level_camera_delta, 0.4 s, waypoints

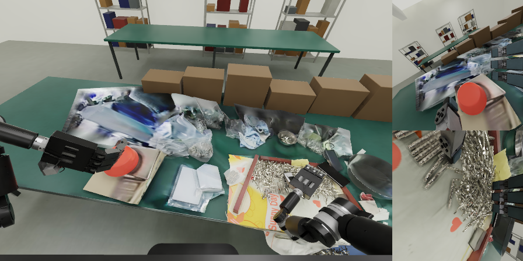R 581 878 484, 16 98 8, -99 16 -3, 114, tips -114 -42 143, -161 -173 131, -137 -196 130, -109 -214 123. L -410 520 434, -29 33 90, 95 2 30, 114, tips -112 41 144, -161 174 130, -136 197 129, -109 215 122. Base. Camera 905, 1 70 72, 100 -1 0

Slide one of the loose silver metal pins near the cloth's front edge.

R499500493499500499500t499500500i501501500m501501500r500500500 L500500499500500500500i501499500m501499500 B500500501
